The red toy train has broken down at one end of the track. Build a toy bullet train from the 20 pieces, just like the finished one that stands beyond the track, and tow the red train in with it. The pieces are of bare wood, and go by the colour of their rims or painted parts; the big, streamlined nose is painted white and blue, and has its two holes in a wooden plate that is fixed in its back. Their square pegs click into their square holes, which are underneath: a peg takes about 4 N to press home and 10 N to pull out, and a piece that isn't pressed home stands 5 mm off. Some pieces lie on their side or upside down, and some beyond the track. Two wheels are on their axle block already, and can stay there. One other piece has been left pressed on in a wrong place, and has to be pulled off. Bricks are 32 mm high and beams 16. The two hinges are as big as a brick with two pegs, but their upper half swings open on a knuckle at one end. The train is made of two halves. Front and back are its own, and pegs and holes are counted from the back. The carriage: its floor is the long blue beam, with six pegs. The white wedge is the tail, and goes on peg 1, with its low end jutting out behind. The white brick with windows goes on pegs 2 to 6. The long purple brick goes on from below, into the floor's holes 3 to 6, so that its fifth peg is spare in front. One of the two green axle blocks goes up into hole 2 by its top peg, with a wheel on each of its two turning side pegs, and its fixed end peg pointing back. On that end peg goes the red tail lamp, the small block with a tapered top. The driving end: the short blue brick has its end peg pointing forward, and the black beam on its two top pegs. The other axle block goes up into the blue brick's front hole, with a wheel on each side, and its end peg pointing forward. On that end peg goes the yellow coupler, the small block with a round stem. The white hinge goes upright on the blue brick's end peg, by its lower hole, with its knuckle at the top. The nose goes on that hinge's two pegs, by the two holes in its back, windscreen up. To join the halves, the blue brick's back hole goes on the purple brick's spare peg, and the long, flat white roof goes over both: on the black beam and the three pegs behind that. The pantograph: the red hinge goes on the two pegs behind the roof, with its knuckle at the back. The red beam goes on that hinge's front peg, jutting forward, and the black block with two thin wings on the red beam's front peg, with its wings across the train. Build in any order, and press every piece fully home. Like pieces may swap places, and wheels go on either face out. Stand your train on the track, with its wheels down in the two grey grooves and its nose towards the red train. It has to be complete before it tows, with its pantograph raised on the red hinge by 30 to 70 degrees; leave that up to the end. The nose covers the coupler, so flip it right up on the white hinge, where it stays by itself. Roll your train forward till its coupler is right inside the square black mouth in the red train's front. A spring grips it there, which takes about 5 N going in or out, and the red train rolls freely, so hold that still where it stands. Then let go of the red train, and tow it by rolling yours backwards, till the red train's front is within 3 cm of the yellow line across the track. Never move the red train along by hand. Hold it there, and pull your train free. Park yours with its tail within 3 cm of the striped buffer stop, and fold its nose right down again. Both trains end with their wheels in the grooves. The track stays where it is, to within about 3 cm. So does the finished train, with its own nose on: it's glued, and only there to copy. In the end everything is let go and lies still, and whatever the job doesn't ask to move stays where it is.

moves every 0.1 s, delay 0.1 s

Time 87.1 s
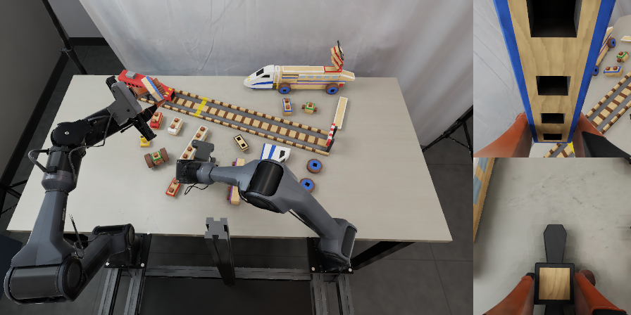C559 R469719368516587547595499470031 L447630373562524575553557438031

R497506500
R498504500
R498502499
R498502499
